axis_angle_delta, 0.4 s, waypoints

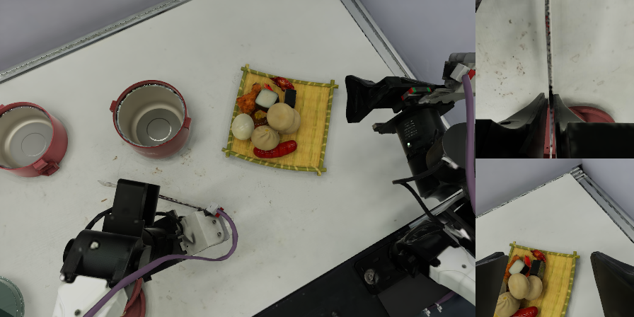R 284 -330 255, 93 -33 -14, -35 -90 -26, 87. L 232 104 82, -6 -30 -95, -99 10 3, 6. Camera 158 2 775, 23 -14 -96, -48 -88 1

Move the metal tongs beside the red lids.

right position: 0.0 0.0 0.0
left position: 10.8 9.6 -0.1; rotation: -0.08 -0.06 0.99 21.6; gripper: 0.0
